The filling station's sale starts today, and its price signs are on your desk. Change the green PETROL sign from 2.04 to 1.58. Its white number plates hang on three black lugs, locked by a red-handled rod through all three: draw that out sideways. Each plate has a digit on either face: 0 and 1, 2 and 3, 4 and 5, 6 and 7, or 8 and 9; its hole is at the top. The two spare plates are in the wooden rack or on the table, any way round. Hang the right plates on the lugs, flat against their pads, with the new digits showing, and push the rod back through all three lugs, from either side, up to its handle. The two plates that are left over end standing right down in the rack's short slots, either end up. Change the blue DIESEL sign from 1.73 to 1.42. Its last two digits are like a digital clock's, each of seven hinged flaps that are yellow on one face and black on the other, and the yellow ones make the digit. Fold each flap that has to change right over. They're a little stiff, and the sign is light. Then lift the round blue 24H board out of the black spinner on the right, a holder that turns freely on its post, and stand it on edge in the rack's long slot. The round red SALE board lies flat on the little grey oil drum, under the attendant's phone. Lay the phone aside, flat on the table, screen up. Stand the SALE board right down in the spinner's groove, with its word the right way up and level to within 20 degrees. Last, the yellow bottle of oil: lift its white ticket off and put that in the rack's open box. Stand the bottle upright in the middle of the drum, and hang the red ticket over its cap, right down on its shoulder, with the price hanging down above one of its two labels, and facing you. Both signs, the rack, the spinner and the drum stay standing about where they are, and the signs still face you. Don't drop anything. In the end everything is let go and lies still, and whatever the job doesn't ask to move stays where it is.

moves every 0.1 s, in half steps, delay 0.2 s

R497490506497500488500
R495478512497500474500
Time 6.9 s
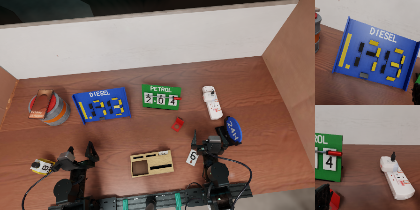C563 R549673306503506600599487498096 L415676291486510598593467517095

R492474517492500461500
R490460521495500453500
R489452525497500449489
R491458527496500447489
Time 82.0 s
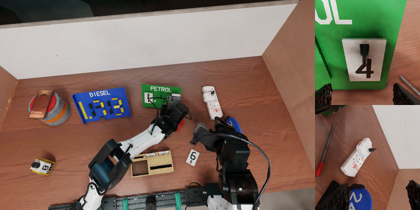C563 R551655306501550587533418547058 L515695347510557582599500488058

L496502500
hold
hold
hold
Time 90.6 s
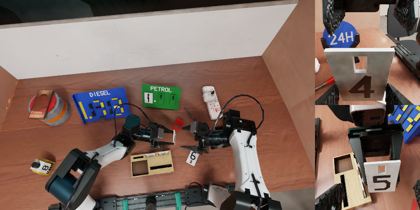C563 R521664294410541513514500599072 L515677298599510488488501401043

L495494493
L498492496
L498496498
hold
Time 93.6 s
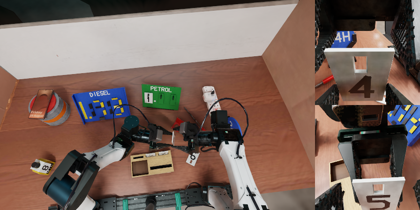C563 R512669295409540514515501599072 L514677296599510487487500401043

R500498500500500500463
R500498500500500500483
R500498500500500500492
R500498500500500500492
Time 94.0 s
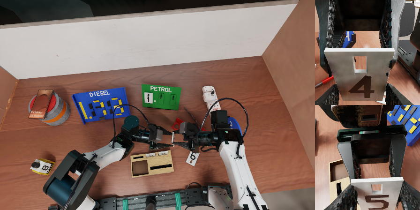C563 R512669295409540514515500599043 L514677296599510487486500401043

R500498500500500500492
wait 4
L502502500498498502516
L502504500496498502516
R501496506 L488502503498500502510
R501492510502500500490 L476500501
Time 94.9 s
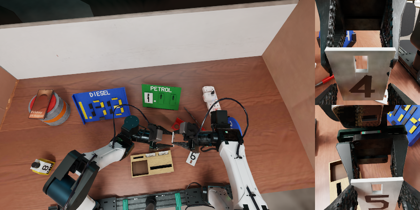C563 R512669295409540514515500599043 L514677296599510487487499401052

R486496519495500489490 L449494503
R471502525486500478490 L432486499502504498500
R464516536477508469490 L424474498504490500500
R469530545472520463490 L424464496506478503500
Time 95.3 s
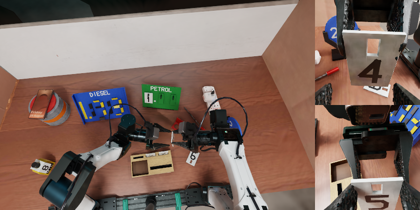C563 R510668295410542512513500599043 L508678298599512491491496400058

R484530536475522469490 L452468493506484503500
R491532545477530469490 L457472511505476507500
R490534557480536466490 L451482523501466510500
R487536567482542464490 L438478534503458512500
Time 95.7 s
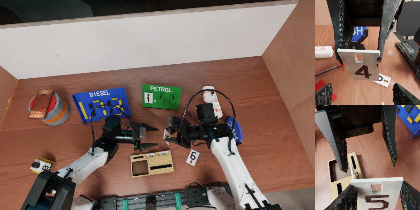C563 R504670299417556510517508598043 L497672298599514501502497400058

R490538571482550464490 L435474539505454513500
R498538574486554466490 L437472545507454511500
R502536577489556471490 L437468547507454511500
R507526561494546477490 L454478537503466508500
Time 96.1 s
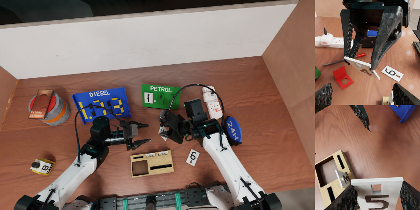C563 R500674306429569517534512593043 L487667303595520523524498403058

R507524563496548479490 L450478535503466510500
R505522569500550480490 L440476538501462510500
R502522577502556480490 L427466542505456513500
R506524577504560480490 L423456546507454513500
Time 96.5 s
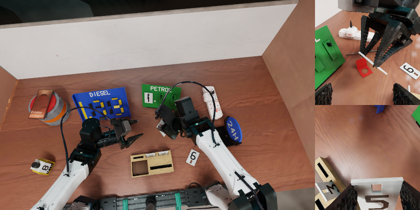C563 R499679313442577527554511584043 L477665307587526541543499410058

R510520577506562483490 L418458548506452515500
R514518580510564485490 L414460547506452515500
R516516578511564487490 L422464552507456513500
R516514574513564487490 L430464557507462511500
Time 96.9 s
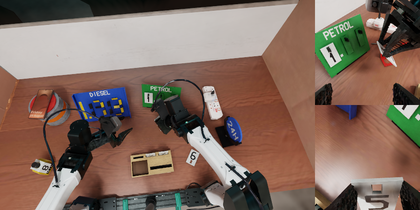C563 R498682322457581540573505568043 L464663311572534560564502423058

R517514568515564490490 L457470544505476507500
R517512568519564492490 L479476530504488504500
R519510564521564494490 L494486519
R520508560525564497490 L498486516
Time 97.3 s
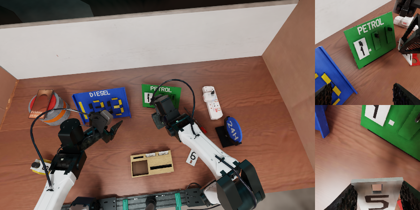C563 R497686330473580553589499546043 L454660317558536573576507436058

R518504556526564499490 L500484514
R518502552528562499490 L500484514
R519510546528560501490 L501488510
R520510542532560501490 L499494506
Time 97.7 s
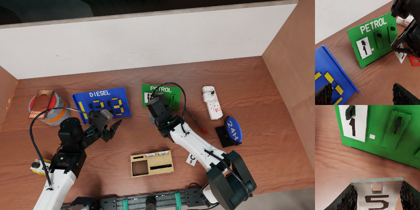C563 R497688337489575566598496521043 L453660318557537574577507437058

R524506543528552503490 L500498504
R528504543524542503490
R528500543520534502490
R524498535516526500490
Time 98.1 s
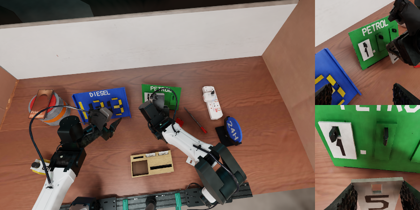C563 R497690342502566575600498498043 L453659319556537574577508437058

R521498532512518497490
R516496534511514495490
R514496536509510495490
R516498538509510495490
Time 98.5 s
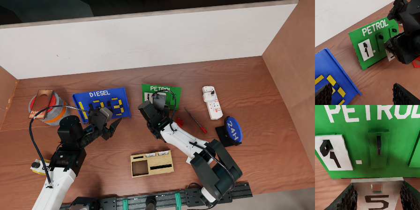C563 R498691345507562578600501491043 L453659319556537574577508437058

R518500538509510495490
R518500534507508495490
R519500528505508494490
R518498524505506494490
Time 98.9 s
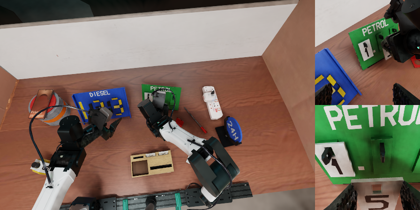C563 R497691348507561579599502489044 L453659319556537574577508437058

R516498524505506494490
R516498522505506492490
R514500522505506492490
R514500516505506494490
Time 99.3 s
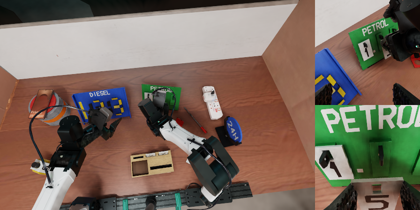C563 R497691349508561579599502489044 L453659319556537574577508437058

R513498509505504494490
R510496505
R506498503
hold
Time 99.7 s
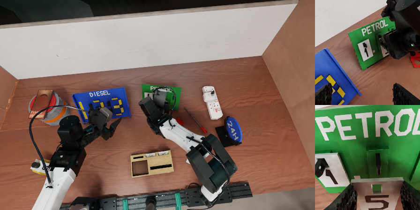C563 R499691351510559580599500487044 L453659319557536574577508437058

hold
hold
hold
R500504504
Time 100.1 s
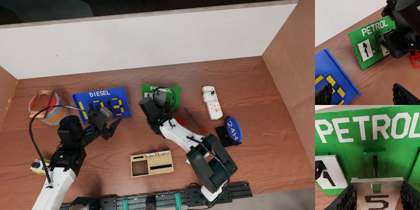C563 R499691351511559580599499487044 L453659319557536574577508437058

R501506508
R503506512
R500504514
R497502514
R495502512
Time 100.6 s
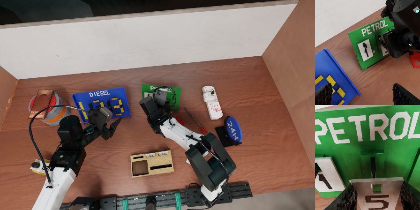C563 R500692352512559580599499486044 L453659319557536574577508437058

R495502512
R495502512
R495500508
R494502503
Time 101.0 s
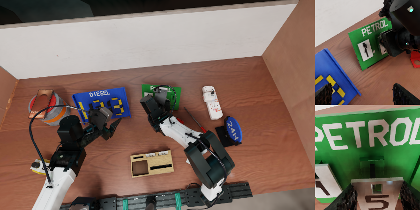C563 R501692354513558580599498485044 L453659319557536574577508437058

R496500502
R496500502
R496500502
R496500502
R496500502
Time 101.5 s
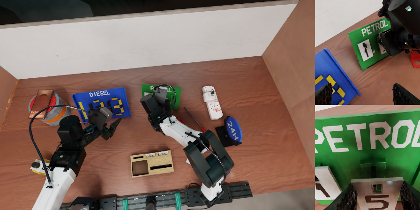C563 R501692355512558580599499486044 L453659319557536574577508437058

R496500500
R496500500
hold
hold
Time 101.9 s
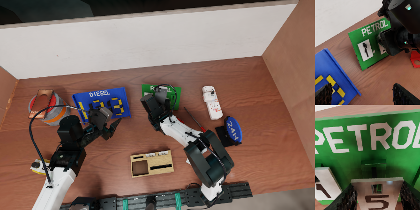C563 R500692355512559580599499486044 L453659319557536574577508437058

hold
hold
R499502506
R501504510
R501504510
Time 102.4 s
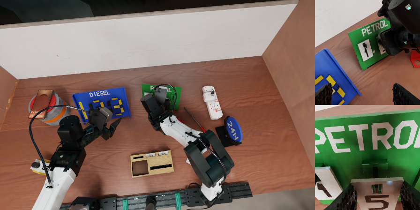C563 R500692355511559580599500487044 L453659319557536574577508437058

R503506510
R503504512
R503504510
R503504510
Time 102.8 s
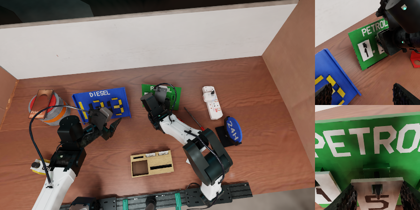C563 R500693357511559580599500487044 L453659319557536574577508437058

R503504512
R501504510
R501502506
hold
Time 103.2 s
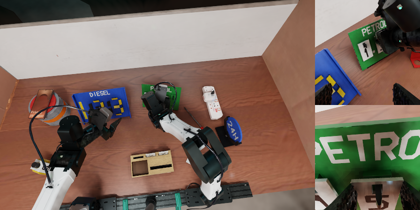C563 R500694359511559580599500487044 L453659319557536574577508437058

hold
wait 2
R505498494500502500515
R507496487500504498515
R505488474500504498511
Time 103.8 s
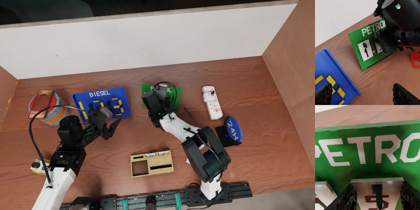C563 R500694359511559580599500487045 L453659319557536574577508437058

R504480464
R508466445498504500500
R506448426
R525460416489504507500
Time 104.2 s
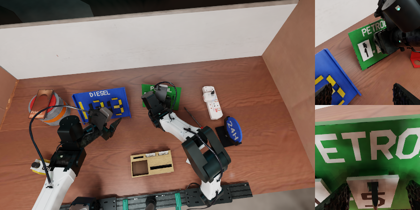C563 R501694358513560579599497486058 L453659319557536574577508437058

R545484414477508510500
R548504429473508511500
R544520428472508515500
R545528422470510515500
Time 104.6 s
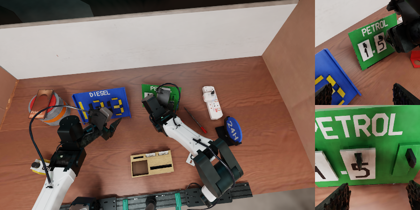C563 R505688347513567573599496486058 L453659319557536574577508437058

R541530420470510515500
R539528420470510515509
R543530416470512515509
R541530416470512515500
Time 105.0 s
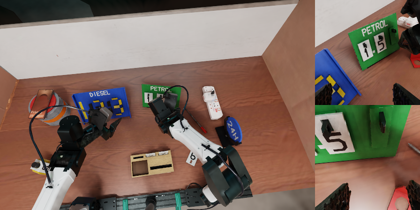C563 R511692337513578561598498482060 L453659319557536574577508437058

R541530414470514515500
R544530410468516513500
R544528412471516511500
R544526412470518513508
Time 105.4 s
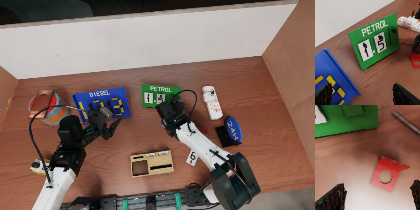C563 R518696326512588547597499477067 L453659319557536574577508437058

R544526410470518513508
R544526410471518511500
R544524410471518511500
R546524406469518511500
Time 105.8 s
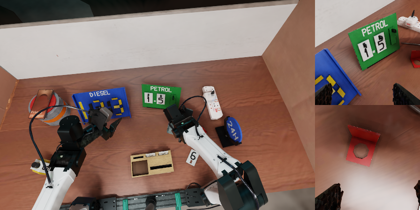C563 R525699314511594531595499469074 L453659319557536574577508437058

R544522410471516511500
R543522414471516511500
R539522420473514511500
R536522425475510509500
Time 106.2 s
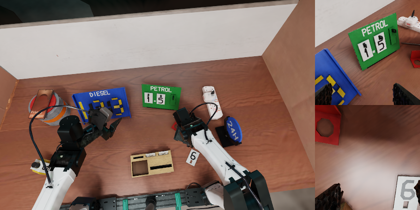C563 R532701303509598516592497461074 L453659319557536574577508437058

R527520433479506508500
R523516440481504506500
R516514449485502504500
R514518461489502505500
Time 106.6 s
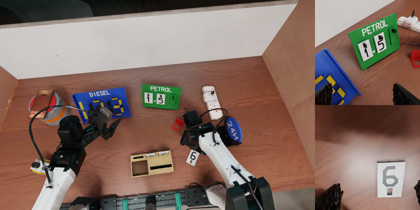C563 R538703295506600505589497454074 L453659319557536574577508437058

R514522465493500505500
R514524465493500505500
R511522471495500506500
R511522475497500506500
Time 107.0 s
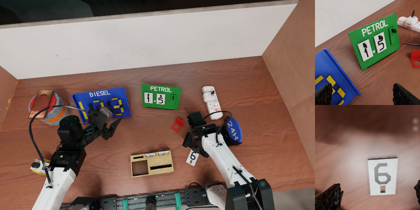C563 R540705293504600501588497453074 L453659319557536574577508437058

R511522475
R507518475
R503514474
R503510476
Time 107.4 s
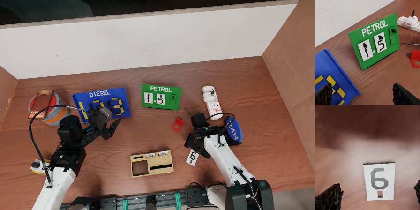C563 R542707292502600501588499452074 L453659319557536574577508437058

R503510474
R503510474
R501510474
R500506482
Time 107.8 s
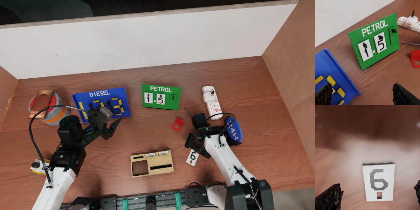C563 R542708292501600501588499452074 L453659319557536574577508437058

R499504490
R501502494
R500502496
hold
